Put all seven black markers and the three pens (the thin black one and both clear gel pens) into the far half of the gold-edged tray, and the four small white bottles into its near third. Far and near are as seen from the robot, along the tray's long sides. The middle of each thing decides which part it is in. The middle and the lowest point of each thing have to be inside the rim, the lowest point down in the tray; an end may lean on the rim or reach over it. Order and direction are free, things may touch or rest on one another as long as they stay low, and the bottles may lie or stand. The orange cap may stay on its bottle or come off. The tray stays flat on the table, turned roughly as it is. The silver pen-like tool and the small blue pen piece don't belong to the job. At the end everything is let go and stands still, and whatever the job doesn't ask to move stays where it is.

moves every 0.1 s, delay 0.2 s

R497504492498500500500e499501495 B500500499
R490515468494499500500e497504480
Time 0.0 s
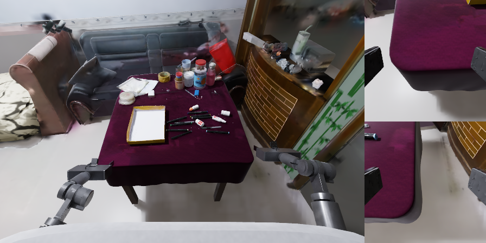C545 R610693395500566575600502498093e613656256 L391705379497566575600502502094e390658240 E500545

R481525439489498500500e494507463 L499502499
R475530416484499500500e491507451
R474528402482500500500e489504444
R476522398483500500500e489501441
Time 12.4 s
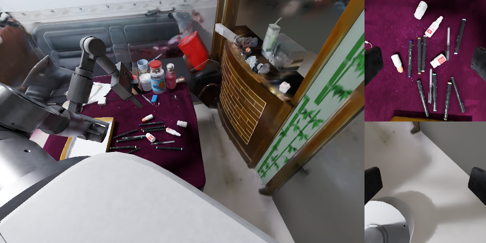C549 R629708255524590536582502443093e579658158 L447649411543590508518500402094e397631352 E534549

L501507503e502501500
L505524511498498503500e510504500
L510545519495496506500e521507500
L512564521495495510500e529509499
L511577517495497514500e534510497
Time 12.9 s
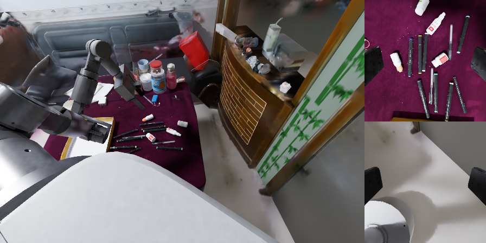C549 R630708254524590536582502442093e578658158 L450664417536593505522497402094e403633352 E534549

L508581511496501517500e537509497
L506576504498504518500e537508496
L503564500499506518500e533506496
L502547498500507515500e527504497
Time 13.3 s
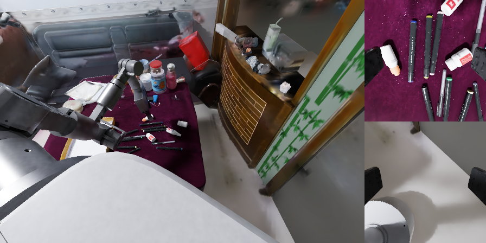C549 R630708254524590536582502442093e578658158 L453693421515599501521497402094e415635351 E534549

L501526500501505509500e516502498
L501510500500502503500e506501499
hold
hold
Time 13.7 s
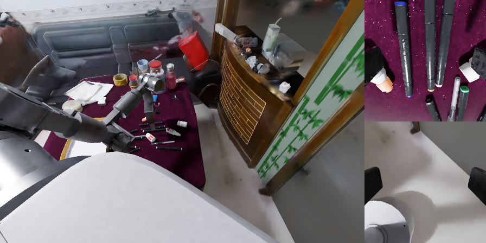C549 R630708254524590536582502442093e578658158 L454707421500600500514500401094e423637350 E534549

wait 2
L499505499
L497511498
L497514498
L499514499
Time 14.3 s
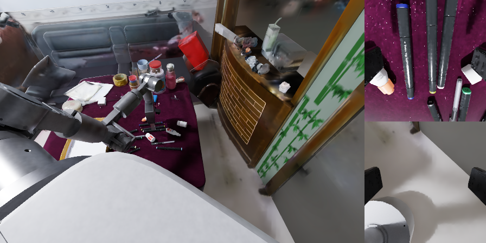C549 R630708254524590536582502442093e578658158 L453709421500600500514500401094e424637350 E534549

L500514500
L500514500
L500513500
L500508500
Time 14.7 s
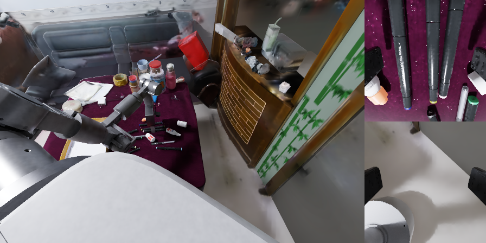C549 R630708254524590536582502442093e578658158 L453715421500600500515500401094e423638349 E534549

L500504500
L500504500
L500503500500500500460
L500501500500500500460
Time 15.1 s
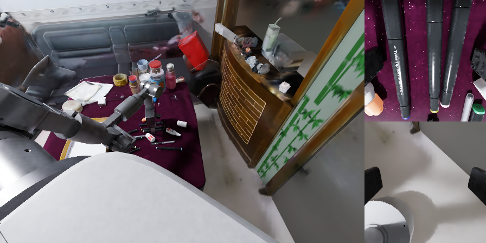C549 R630708254524590536582502442093e578658158 L453717421500600500515500401094e424638349 E534549

L500501500500500500461
L500501500500500500477
L499501500500500500492
L499501500500500500494
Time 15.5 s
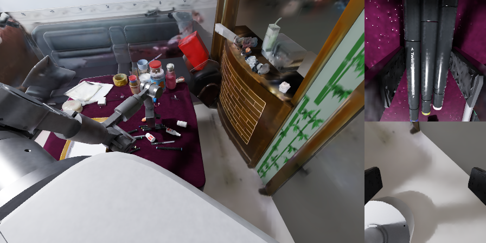C549 R630708254524590536582502442093e578658158 L453718421500600500515500401042e424638349 E534549

L500495502500500500494
L499489504500500500494
L499493502500500500505
L500492501
L500488500
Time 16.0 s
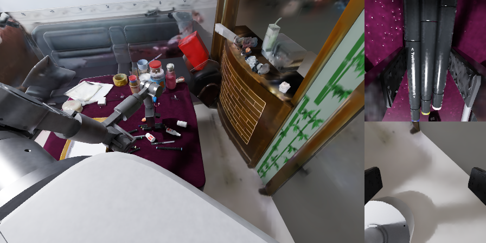C549 R630708254524590536582502442093e578658158 L452715422500600500514500401042e423637349 E534549

L499487500
L500487500
L500487500
L500492500
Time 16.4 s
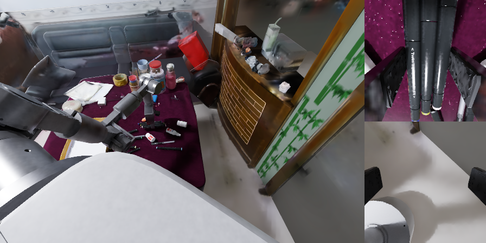C549 R630708254524590536582502442093e578658158 L452710422500600500514500401042e423637350 E534549

L500498500
hold
hold
hold
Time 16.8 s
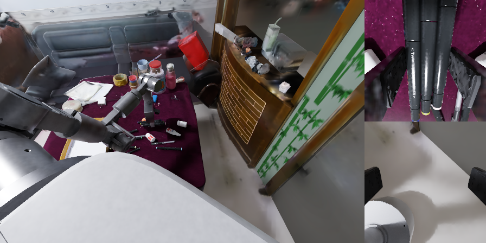C549 R630708254524590536582502442093e578658158 L452708422500600500514500401042e423637350 E534549

L495500502500498500500e499500500
L483498508501494501500e497499501
L466495514502489501500e493499501
L450494518502484501500e490498502
L436493519503479502500e487497503
L424491518503475502500e485497502
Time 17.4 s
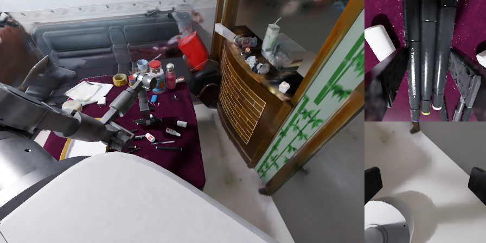C549 R630708254524590536582502442093e578658158 L439706427499600502530503405042e420636350 E534549

L415490512503473502500e485495503
L410490504503471501500e484496502
L409492495502469500500e483495503
L411494487501469500500e484494503
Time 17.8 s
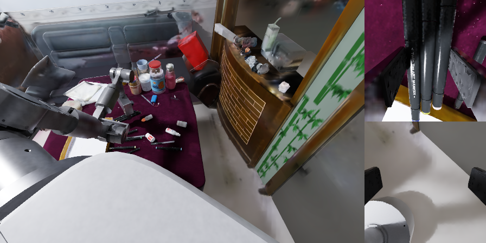C549 R630708254524590536582502442093e578658158 L403702432495600506565508425042e414634351 E534549

L416496479501469500500e485494503
L424498471500470499500e486495502
L435501467500472498500e487495502
L446503466500474497500e489495502
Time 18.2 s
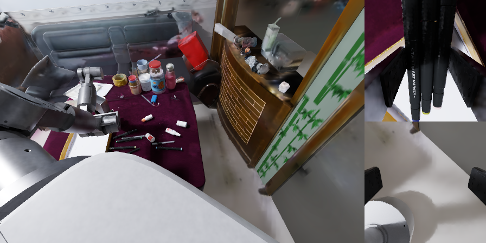C549 R630708254524590536582502442093e578658158 L366700423493600504593507463042e407632352 E534549

L457505466499477496500e490495502
L467505470499480497500e492496502
L476505475500484497500e495497501
L485505481500489497500e496498501
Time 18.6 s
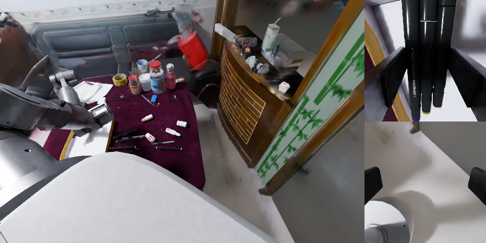C549 R630708254524590536582502442093e578658158 L346702408497600501600503498042e403630353 E534549

L492503489499494499500e498499501
L497501496e499500500
hold
hold
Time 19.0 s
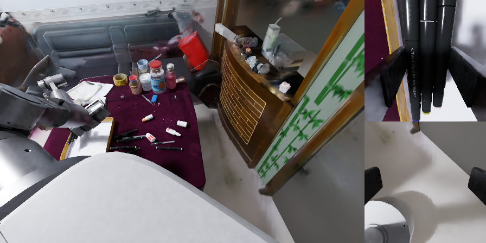C549 R630708254524590536582502442093e578658158 L342703403500600500600500509041e402630353 E534549

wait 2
L500506500
L500512500
L500514499
L499514499
L499514500
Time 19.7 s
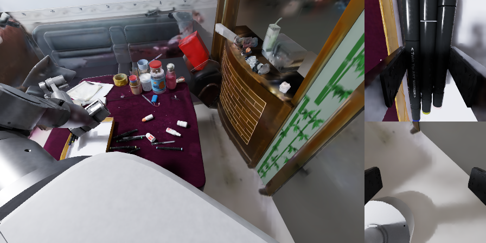C549 R630708254524590536582502442093e578658158 L342708403500600500600500509041e401630352 E534549

L500511500
L500511500
L500513500
L500508499
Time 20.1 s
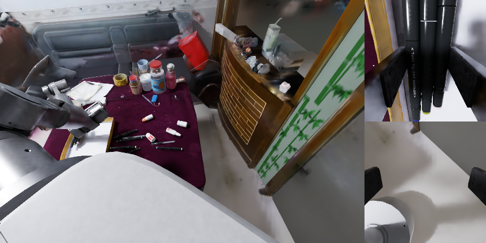C549 R630708254524590536582502442093e578658158 L342712403500600500600500509041e401631352 E534549

L500504499
L500505500
L500503500500500500514
L500500500500500500509
